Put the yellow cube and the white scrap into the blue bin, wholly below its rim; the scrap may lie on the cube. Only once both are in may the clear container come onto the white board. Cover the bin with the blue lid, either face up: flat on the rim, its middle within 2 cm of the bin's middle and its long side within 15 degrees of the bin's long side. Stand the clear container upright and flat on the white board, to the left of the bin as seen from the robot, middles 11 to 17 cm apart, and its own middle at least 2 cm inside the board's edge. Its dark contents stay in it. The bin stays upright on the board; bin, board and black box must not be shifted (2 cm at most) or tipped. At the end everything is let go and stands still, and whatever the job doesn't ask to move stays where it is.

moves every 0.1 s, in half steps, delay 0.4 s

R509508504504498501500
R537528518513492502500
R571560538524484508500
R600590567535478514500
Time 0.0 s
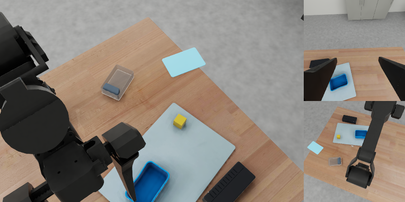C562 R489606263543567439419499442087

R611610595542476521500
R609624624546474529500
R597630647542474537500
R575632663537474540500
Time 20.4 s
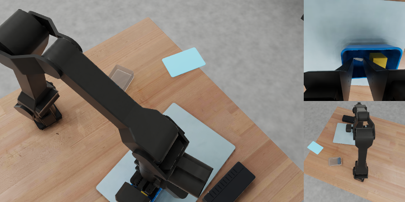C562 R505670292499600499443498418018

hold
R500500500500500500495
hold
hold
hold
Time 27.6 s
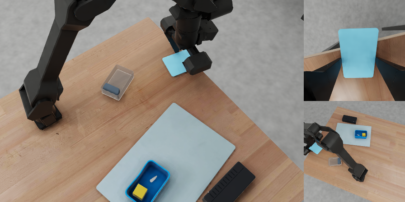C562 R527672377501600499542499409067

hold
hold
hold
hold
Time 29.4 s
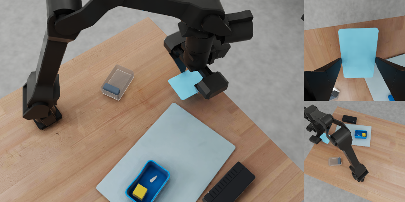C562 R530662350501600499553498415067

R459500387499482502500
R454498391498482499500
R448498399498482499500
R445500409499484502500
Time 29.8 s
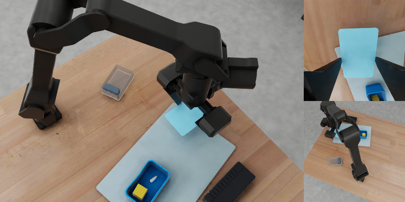C562 R527661326501600499563499422067

R445502419499484502500
R447500431500486500500
R449500442500488500500
R456500452497490500500
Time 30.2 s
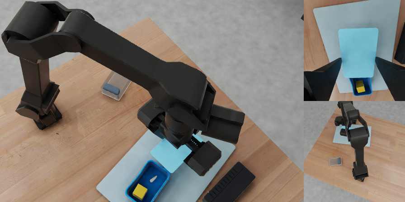C562 R519661307501600499571498429067

R462502464497492500500
R472502474500494500500
R484500485
R495500494
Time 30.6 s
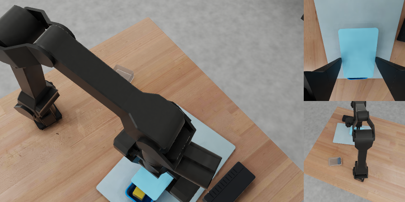C562 R507661292501600499578499437067

hold
hold
hold
hold
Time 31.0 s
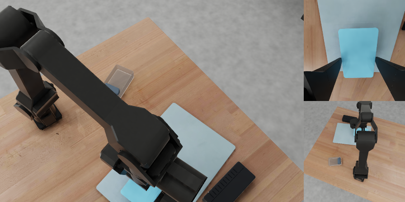C562 R502661287501600499580499440067

R500504500
R500508503
R502510501
R501508498
R500508500
R500510500
R502510501
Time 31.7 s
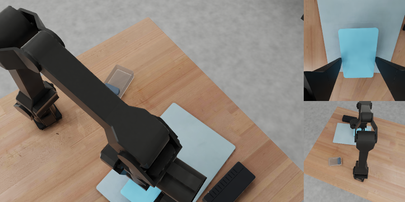C562 R502662287501600499580499440067

R500510500
R501508498
R500504500
hold
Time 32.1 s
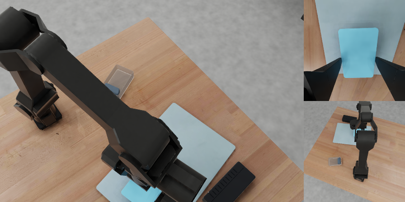C562 R502663287501600499580499441067

hold
hold
R500500500500498500519
R502500501500498500519
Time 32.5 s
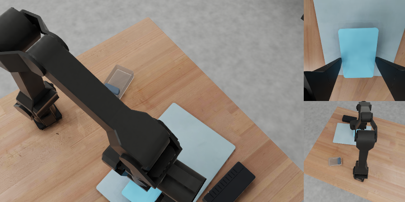C562 R502665288501600499580499440067

R500502500500500500512
hold
hold
hold
hold
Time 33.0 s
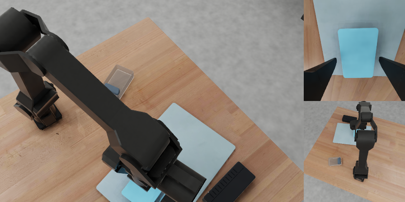C562 R503665287501600499580499441088

R500488500
R500474500
R500470500
R499484502
R502494501
hold
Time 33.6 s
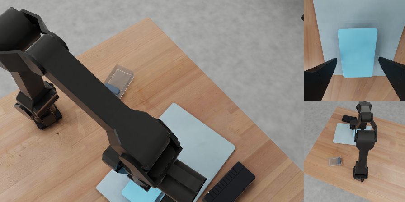C562 R503664287501600499580498441086

hold
hold
hold
R502500504
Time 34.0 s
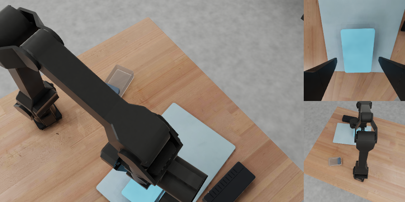C562 R503660288501600499581499441086

R506500525
R513500550500498500500
R517500578500496500500
R514502598502494501500
R509504614502494501500
R499504624503494500500
R487506630501494498500
R473506630500492500500
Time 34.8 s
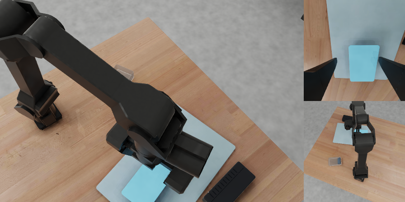C562 R505660299501600499582499443086

R460508627502492501500
R450508617502492501500
R441512606502492501500
R440512590500494500500
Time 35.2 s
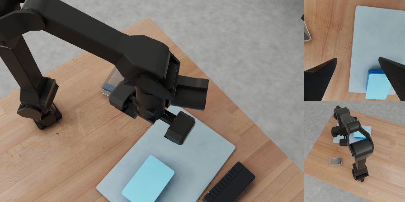C562 R504661324501600499585498447086

R438514576502494501500
R443510560
R450510543500496500500
R463508530
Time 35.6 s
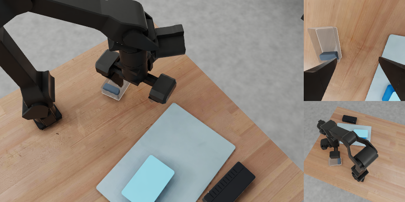C562 R494663346501600499588499452086

R478506516
R491502506
hold
hold
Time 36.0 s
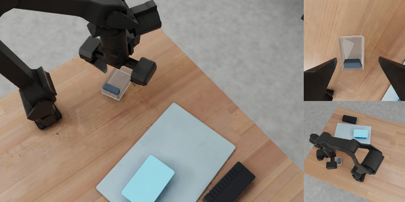C562 R484664357501600499589498454086

hold
hold
R500506500500500500493
R500512500500500500493
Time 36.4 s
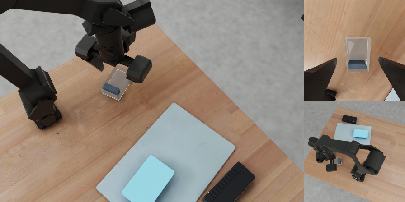C562 R482665358502600499589498455086

R500514500
R500512500
R500512500
R500512500
R498510499
R498510499
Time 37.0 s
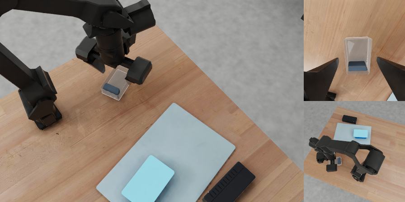C562 R482667358502600499589498455079

R500510500
R500510500
R500510500
R500508500
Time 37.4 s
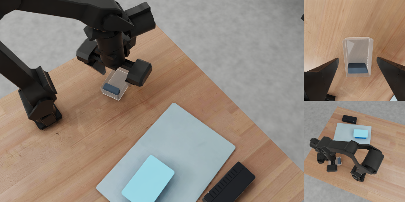C562 R482669358502600499589498455079

R500510500
R500508500
R500510500
R500506500
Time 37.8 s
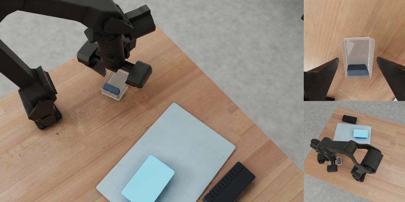C562 R482671358502600499589498455079

R500504500500498500466
R500502500500498500466
R498502499500500500480
R500500500500500500493
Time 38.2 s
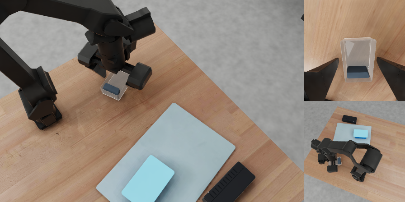C562 R482672358502600499589498454079

R500500500500500500493
R502500501500500500493
hold
hold
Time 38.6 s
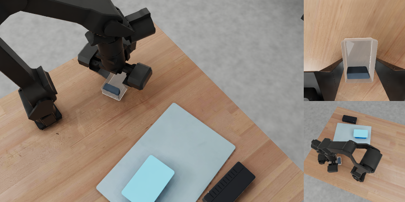C562 R482672358502600499589498455053

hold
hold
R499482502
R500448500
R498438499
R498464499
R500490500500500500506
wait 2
